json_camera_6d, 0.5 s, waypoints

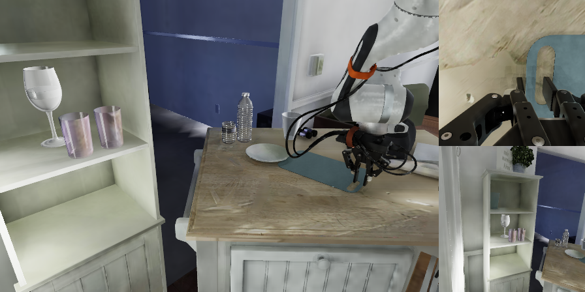R 444 107 922, 1 92 40, -73 -27 63, 27. Camera 496, 0 -92 -40
{"arm": {"position": [0.444, 0.107, 0.922], "rotation": [-0.687, 0.296, -0.664, -0.726, -0.270, 0.632], "gripper": 0.027}}

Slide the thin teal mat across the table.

{"arm": {"position": [0.444, 0.117, 0.926], "rotation": [-0.686, 0.296, -0.665, -0.728, -0.271, 0.630], "gripper": 0.027}}
